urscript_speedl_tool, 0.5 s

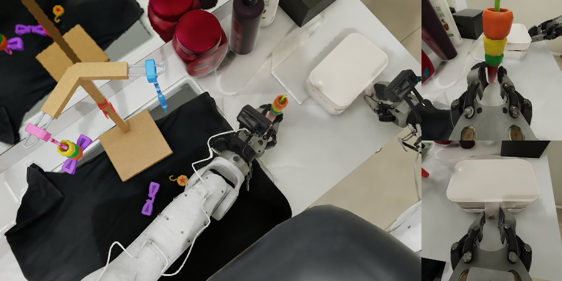R 394 936 321, -60 52 60, 71 0 71, 29. L 148 918 265, 60 18 78, 80 -3 -60, 21. Camera 980, 0 98 21, 100 0 0

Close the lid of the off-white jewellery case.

speedl(in_tool([-0.015, 0.000, 0.008, 0.00, 0.04, 0.00]), a=5) # right
rq_move(208) # right
speedl(in_tool([0.000, 0.000, 0.000, 0.00, 0.00, 0.00]), a=5) # left
rq_move(255) # left
